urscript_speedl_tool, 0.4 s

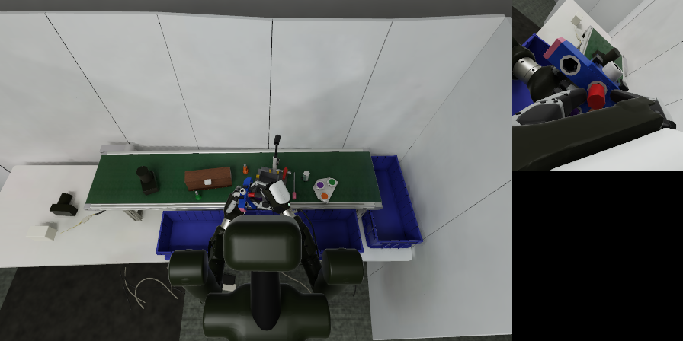R -41 1004 481, -92 34 18, -10 -67 73, 27, tips -5 124 171, -8 170 176, -15 118 112, -34 121 109, -54 124 107. L -97 1022 489, 25 -97 -5, 23 1 97, 22, tips 5 131 166, 8 174 170, 20 125 109, 38 127 108, 58 129 106. Camera 1270, -2 86 51, 100 2 0

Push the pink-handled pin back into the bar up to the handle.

speedl(in_tool([-0.004, 0.001, -0.102, 0.05, -0.02, -0.06]), a=5) # right
rq_move(170) # right
set_thumb([0.000, 0.000, 0.000]) # right
set_index([0.000, 0.000, 0.000]) # right
set_middle([0.000, 0.000, 0.000]) # right
set_ring([0.000, 0.000, 0.000]) # right
set_little([0.000, 0.000, 0.000]) # right
speedl(in_tool([-0.004, 0.001, -0.002, 0.00, 0.03, 0.00]), a=5) # left
rq_move(255) # left
set_thumb([0.000, 0.000, 0.000]) # left
set_index([0.000, 0.000, 0.000]) # left
set_middle([0.000, 0.000, 0.000]) # left
set_ring([0.000, 0.000, 0.000]) # left
set_little([0.000, 0.000, 0.000]) # left
